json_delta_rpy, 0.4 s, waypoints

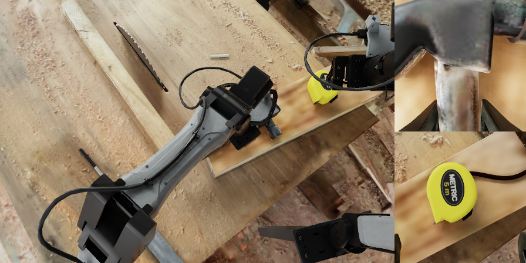R 328 -395 175, 35 -9 -93, -26 -97 0, 97. L 304 -144 65, 10 -32 -94, -95 -32 1, 35. Camera 106 19 701, 33 -8 -94, -24 -97 0

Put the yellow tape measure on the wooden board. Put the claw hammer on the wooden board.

{"right": {"position": {"x": 0.1, "y": 0.0, "z": 0.1}, "rotation": {"roll": -0.1, "pitch": 0.0, "yaw": 0.2}, "grip": 1.00}, "left": {"position": {"x": -4.6, "y": 1.7, "z": 7.0}, "rotation": {"roll": 0.3, "pitch": 0.6, "yaw": -0.5}, "grip": 0.62}}
